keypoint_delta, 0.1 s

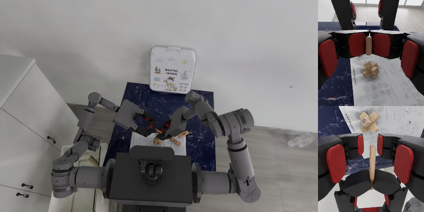R 15 1193 522, -50 87 0, -26 -15 -96, 45. L -13 1145 532, 86 42 -30, -32 -3 -95, 1. Camera 1333, 1 84 54, 100 -1 0

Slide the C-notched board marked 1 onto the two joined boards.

R505495500510507538491496463 L500500500501500504499500496
